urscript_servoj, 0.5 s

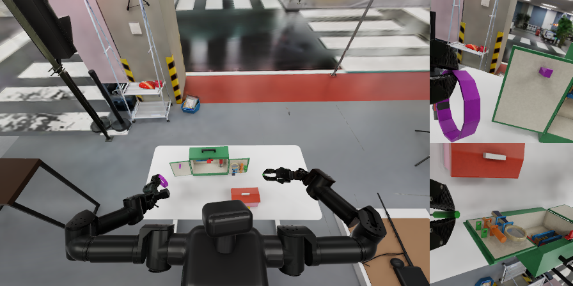R joints -39 -84 53 -110 -26 -2 38, 462 -258 205, 39 62 -68, 89 -8 44, 10. L joints -25 97 -65 -126 20 23 33, 464 420 173, 92 0 -39, -37 -30 -88, 3. Camera -114 14 1263, 62 3 -79, 2 -100 -2
servoj([-0.6775, -1.4626, 0.9195, -1.9160, -0.4459, -0.0393, 0.6657]) # right
rq_move(227) # right
servoj([-0.4373, 1.6879, -1.1373, -2.2047, 0.3474, 0.3929, 0.5673]) # left
rq_move(246) # left

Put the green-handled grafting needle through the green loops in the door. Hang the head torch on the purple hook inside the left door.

servoj([-0.6905, -1.4368, 0.8880, -1.9951, -0.6960, 0.1483, 0.5272]) # right
rq_move(255) # right
servoj([-0.5196, 1.6428, -1.1127, -2.3458, 0.8005, 0.4828, 0.7545]) # left
rq_move(255) # left
